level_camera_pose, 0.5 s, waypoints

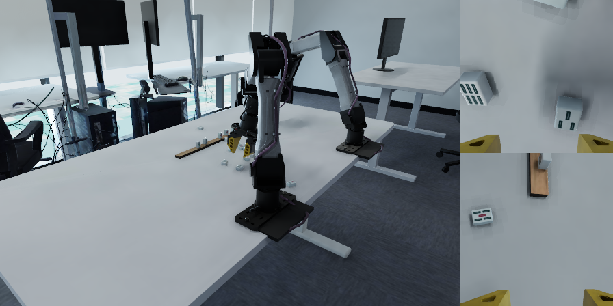R 176 330 1470, -56 76 -34, -75 -27 61, 38. L 35 421 1001, -27 96 -10, 85 19 -49, 39. Camera 476, 0 39 92, 100 0 0
R544582618444576466425473561038 L509605500473596490585519451039

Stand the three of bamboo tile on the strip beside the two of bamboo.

R544582617444575465425473561039 L509607495478595479585508448040
